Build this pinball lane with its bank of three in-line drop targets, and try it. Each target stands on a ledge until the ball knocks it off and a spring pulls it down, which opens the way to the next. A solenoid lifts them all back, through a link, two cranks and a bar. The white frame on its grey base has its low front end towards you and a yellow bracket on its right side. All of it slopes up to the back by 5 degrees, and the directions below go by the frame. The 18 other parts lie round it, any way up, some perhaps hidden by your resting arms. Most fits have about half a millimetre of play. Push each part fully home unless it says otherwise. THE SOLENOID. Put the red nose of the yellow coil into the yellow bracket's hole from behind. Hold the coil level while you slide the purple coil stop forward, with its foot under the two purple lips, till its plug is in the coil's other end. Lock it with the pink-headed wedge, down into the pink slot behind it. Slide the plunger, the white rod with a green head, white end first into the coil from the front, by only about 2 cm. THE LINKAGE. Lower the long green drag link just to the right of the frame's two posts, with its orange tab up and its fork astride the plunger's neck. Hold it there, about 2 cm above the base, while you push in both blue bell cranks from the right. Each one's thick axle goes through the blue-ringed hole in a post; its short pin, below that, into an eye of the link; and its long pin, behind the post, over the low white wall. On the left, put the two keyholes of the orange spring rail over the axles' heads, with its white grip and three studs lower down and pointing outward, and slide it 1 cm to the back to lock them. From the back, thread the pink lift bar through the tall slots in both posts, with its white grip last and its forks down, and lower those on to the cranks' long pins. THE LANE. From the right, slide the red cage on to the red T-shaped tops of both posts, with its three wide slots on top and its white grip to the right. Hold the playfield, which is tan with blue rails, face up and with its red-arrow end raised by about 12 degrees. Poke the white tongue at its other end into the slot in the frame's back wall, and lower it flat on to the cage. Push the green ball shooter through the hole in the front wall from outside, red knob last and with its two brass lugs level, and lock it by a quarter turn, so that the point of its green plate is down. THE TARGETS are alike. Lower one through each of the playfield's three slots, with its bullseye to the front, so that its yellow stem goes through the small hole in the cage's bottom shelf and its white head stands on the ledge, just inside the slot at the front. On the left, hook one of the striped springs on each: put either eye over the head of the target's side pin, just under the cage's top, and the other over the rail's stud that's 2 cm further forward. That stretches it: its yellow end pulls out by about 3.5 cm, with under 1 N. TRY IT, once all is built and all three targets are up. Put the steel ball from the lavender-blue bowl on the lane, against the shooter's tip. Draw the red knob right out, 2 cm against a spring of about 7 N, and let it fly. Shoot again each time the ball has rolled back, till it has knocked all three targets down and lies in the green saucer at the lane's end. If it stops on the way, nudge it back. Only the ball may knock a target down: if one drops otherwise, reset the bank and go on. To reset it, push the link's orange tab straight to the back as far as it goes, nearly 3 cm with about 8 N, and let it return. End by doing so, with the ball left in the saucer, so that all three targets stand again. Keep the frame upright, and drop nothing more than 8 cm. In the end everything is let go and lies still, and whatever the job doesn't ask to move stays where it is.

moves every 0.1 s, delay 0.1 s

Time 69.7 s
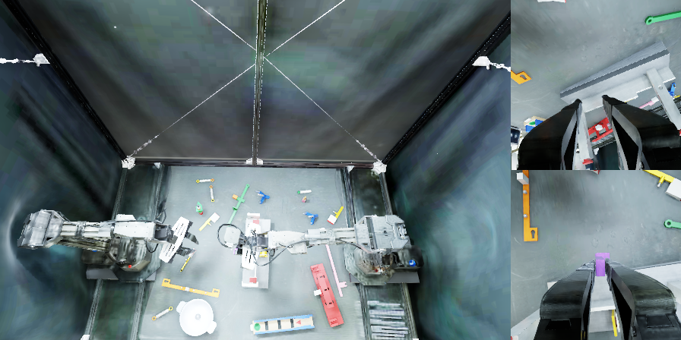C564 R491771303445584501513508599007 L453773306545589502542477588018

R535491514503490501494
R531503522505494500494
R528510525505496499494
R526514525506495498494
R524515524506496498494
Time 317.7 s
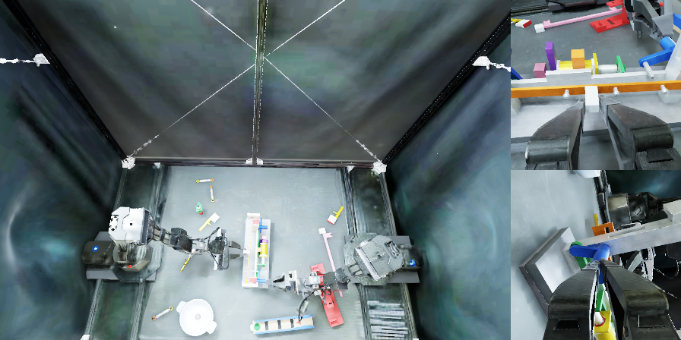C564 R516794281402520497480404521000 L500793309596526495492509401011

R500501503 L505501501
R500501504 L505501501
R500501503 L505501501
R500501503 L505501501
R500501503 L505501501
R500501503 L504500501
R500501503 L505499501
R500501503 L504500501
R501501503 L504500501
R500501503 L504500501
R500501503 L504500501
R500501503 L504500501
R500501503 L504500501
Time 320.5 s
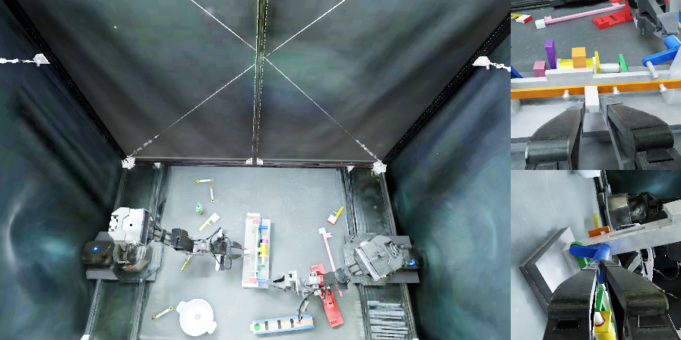C564 R516794281402520497480404521000 L501794309596528497494509401011

R501501503 L499496499
R501501503 L499498499
R500501503 L499499499
R500501504 L499501500
R501501503 L499502501
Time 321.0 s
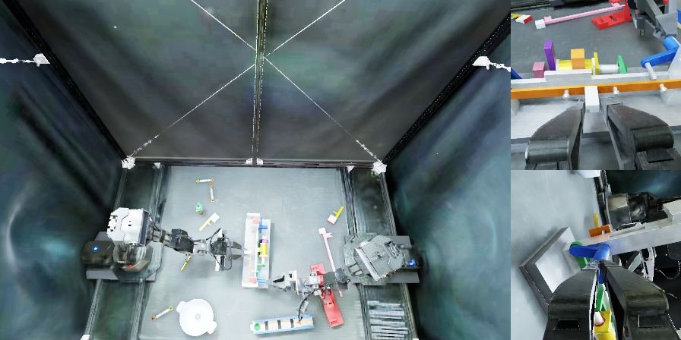C564 R516794281402520497480404521000 L501794309596528497494509401011

R500501503 L499502503
R500502503 L499503504
R501501503 L500503504
R500501503 L500502504
R500501503 L500502504
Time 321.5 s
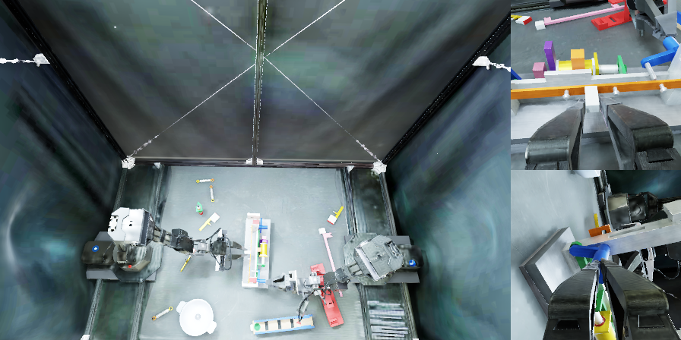C564 R516794281402520497480404521000 L501794309596528496494509401011

R501501503 L500502504
R500501503 L500502504
R500501503 L500502504
R501501503 L500502504
R500501503 L500502504
R500501503 L500502504
R501501503 L500502504
R500501503 L500502503
R500501503 L500502502
R500501503
R500501503 L499501502
R500501503
R501501503
R500501503 L500500502
R500501503 L502499501
R500501503 L503498500
R500501503 L503498500
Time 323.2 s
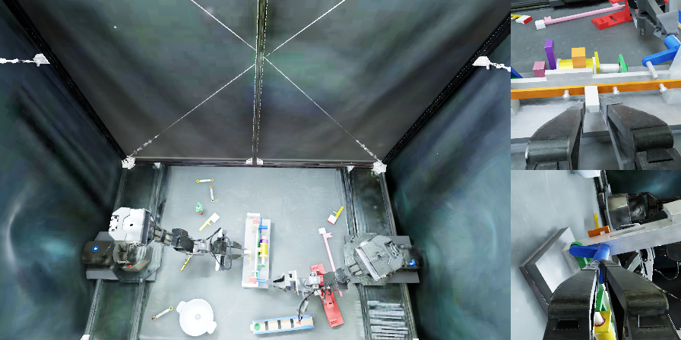C564 R516794281402520497480404521000 L501794309596528496494509401011

R501501503 L502498500
R500501503 L503498500
R500501503 L503498501
R501501503 L503497501
R500501503 L503498500
R500501503 L503498501
R500501503 L503498501
R500501503 L503498501
R501501503 L503498501
R500501503 L503498501
R500501503 L503498501
R500501503 L503498501
R500501503 L500499500501499500514
R500501503 L497500500501499500509
R501501503 L496500499500499500506
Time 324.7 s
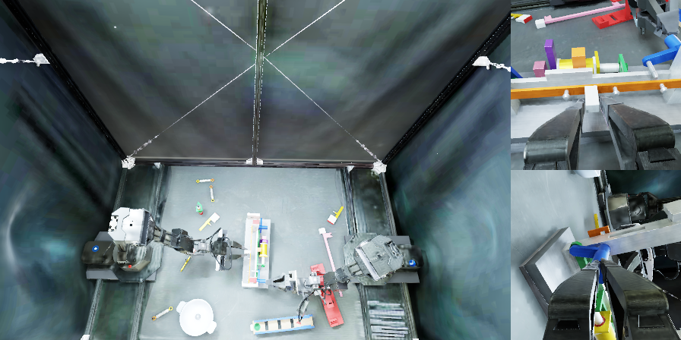C564 R516794281402520497480404521000 L501794309596528497494510401017

R500501503 L496500499
R500501503 L496501500
R501501503 L496501500
R500501503 L496502500
R500501503 L496502500
R500501503 L496502500
R500501503 L496502500
R500501503 L496502500
R500501503 L496501500
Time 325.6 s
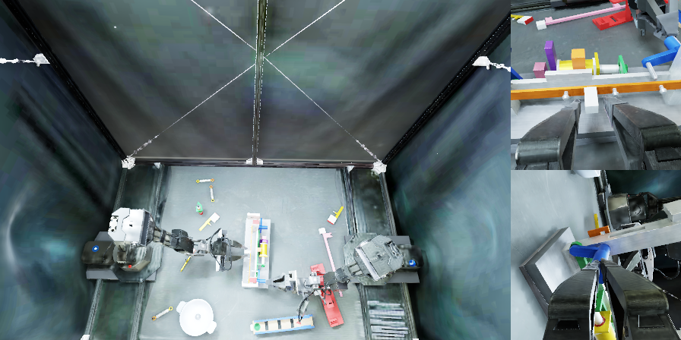C564 R516794281402520497480404521000 L501794309596528497494510401020

R501501503 L497500499
R501501503
R500501503
R500501503 L500498500
R500501503
R500501503
R500501503 L501497503
R500501503 L502496507
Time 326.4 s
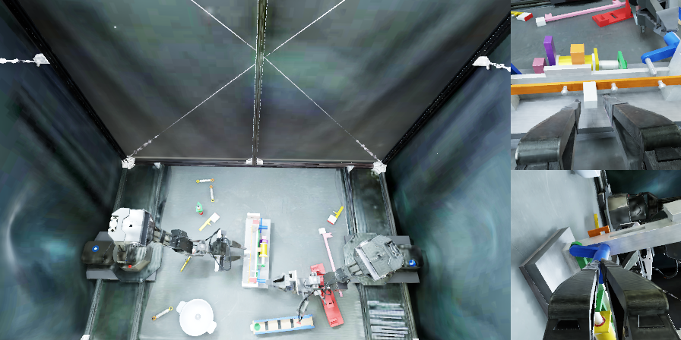C564 R516794281402520497480404521000 L500795309596529497494510401020

R500501503 L502496507
R500501503 L503496509
R500501503 L504495509500500499500
R501501503 L504494510
R500501503 L505493511
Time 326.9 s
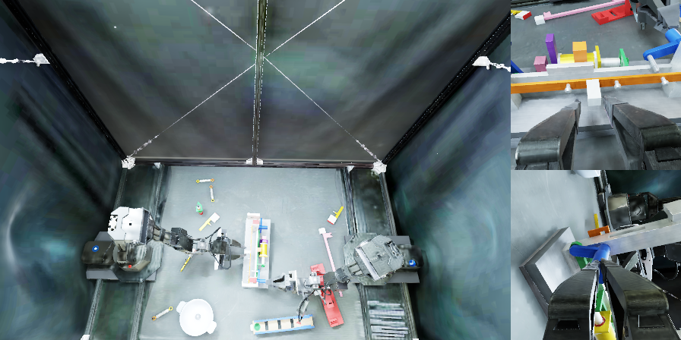C564 R516794281402520497480404521000 L500795310595530496493510401020

R500501503 L505493511
R500501503 L505493511
R500501503 L506493509
R500501503 L505493507
R500501503 L505494505
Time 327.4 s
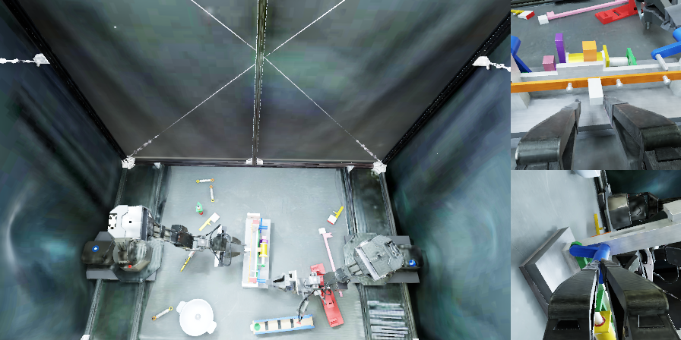C564 R516794281402520497480404521000 L500795312595530496492510401020

R500501503 L505493505
R500501503 L505493505
R500501503 L505493505
R500501503 L505494504
R500501503 L505494505
R500501503 L505493505
R500501503 L505493505
R500501503 L505494504
R500501503 L505494504
R500501503 L505493505
R500501503 L505493502
R500501503 L505494499
R500501503 L505494501
R500501503 L505494502
R500501503 L505494506
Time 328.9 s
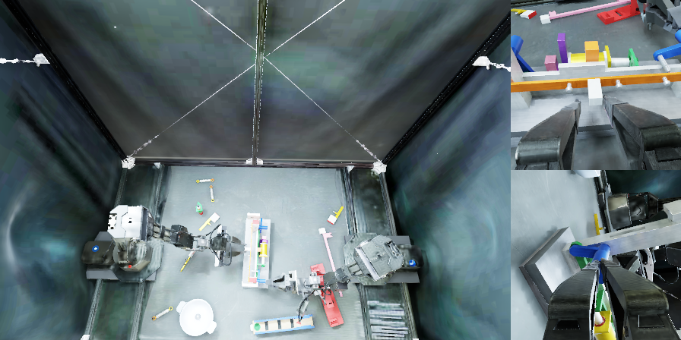C564 R516794281402520497480404521000 L500795313595530497493509401020

R500501503 L505493508
R500501503 L505493508
R500501503 L505494507
R500501503 L505493506
R500501503 L505493506
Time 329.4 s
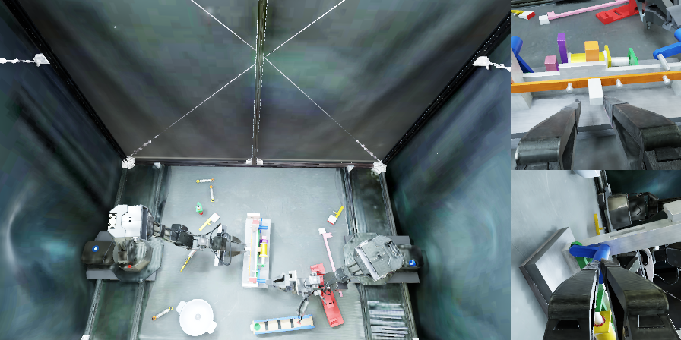C564 R516794281402520497480404521000 L500795313595530495492510401020

R500501504 L505494506
R500501503 L505494506
R500501503 L505494506
R500501503 L505494506
R500501503 L505494506
R500501503 L505494506
R500501503 L504494506
R500501503 L504494506
R500501503 L504494506
R500501503 L504494506
R500501503 L503495506
R500501503 L503495506
R501501503 L503495506
R500501503 L504494506
R500501503 L503495506
R500501503 L503495506
R506500502500500500540 L500494503
R511498499500500500540 L497494499
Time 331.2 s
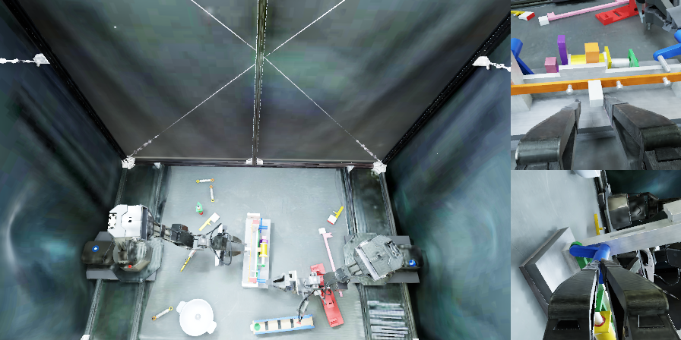C564 R516794281402520497480404521005 L500794313595530495492510401020

R521496502501501499538 L493495496
R529494502502501498518 L489496494
R520495509504501492506 L482497495
R508497517506503487500 L477496496
R501498524506504484500 L476496496
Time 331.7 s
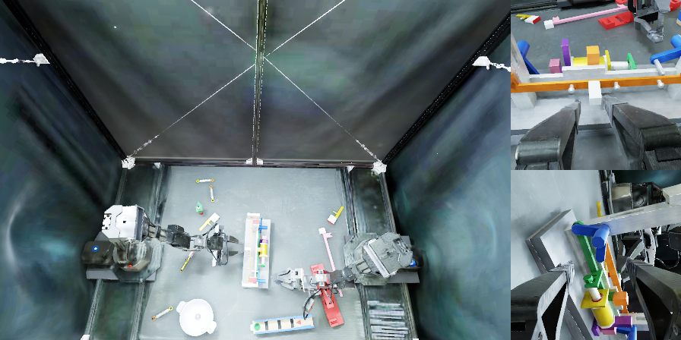C564 R523794285404526502474405518048 L497792313596528498495509401020

R500497525506503483500 L477497497
R499494519504499483500 L484499497
R500492515502497484500 L491502498
R501493512501494484500 L495503499
R503494510500492484500 L496503499
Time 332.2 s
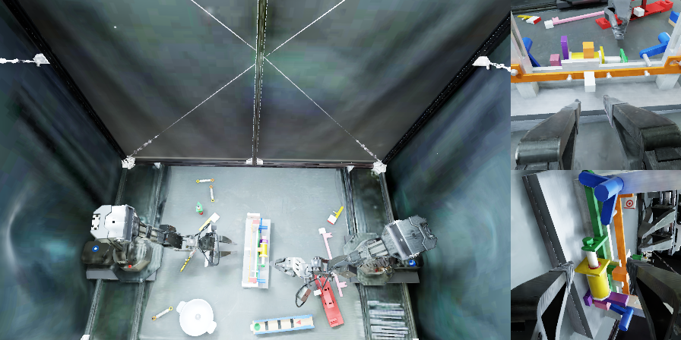C564 R524794297414551508449414509048 L491790312596527497494509401020

R506498512500491483500 L496504499
R508500514501490483500 L497504499
R513502518502490482500 L497504499
R517503522503491482500 L497504499
R521501525504492481500 L497504499
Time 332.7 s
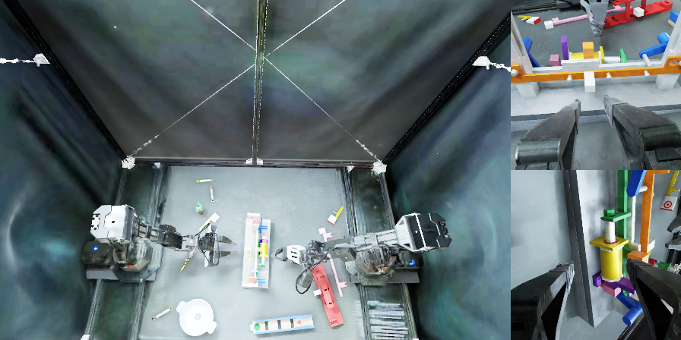C564 R529796306432573500427432500048 L491789312596527497494510401020

R524501527504493481500 L497504499
R517500518503495487500 L497504499
R519498517503496488500 L498503499
R522497519503496487500 L498502499
R522497519503496488500
